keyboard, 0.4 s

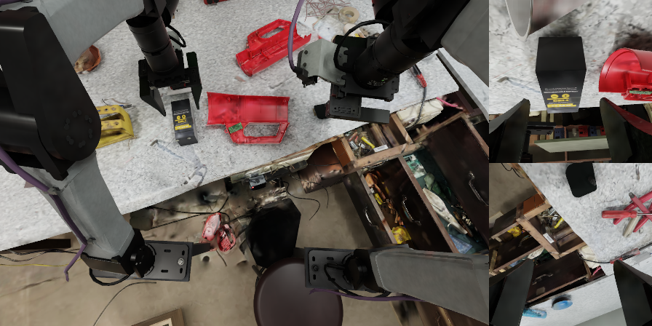R 220 386 262, -3 97 25, 12 -24 96, 86. L -161 474 299, 3 100 -9, 98 -1 20, 76. Camera 543, -2 95 31, 100 2 0

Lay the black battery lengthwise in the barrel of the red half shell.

L> a1 f18 s4 k3 j1 x2
